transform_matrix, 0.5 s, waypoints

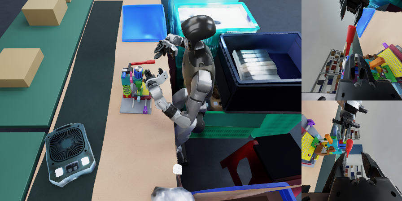R 193 -116 247, 60 80 1, 0 -1 100, 34. L 240 -28 213, 22 -97 -12, -36 3 -93, 5. Camera 260 737 948, -3 -61 -79, -100 5 0
right matrix: -0.798 -0.005 0.602 0.193 0.602 -0.012 0.798 -0.116 0.004 1.000 0.013 0.247; gripper: 0.034
left matrix: -0.907 -0.357 0.224 0.240 -0.252 0.033 -0.967 -0.028 0.337 -0.934 -0.120 0.213; gripper: 0.005

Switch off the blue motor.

right matrix: -0.799 -0.005 0.602 0.193 0.602 -0.012 0.798 -0.116 0.003 1.000 0.013 0.247
left matrix: -0.906 -0.359 0.223 0.240 -0.251 0.032 -0.967 -0.028 0.340 -0.933 -0.119 0.213; gripper: 0.000
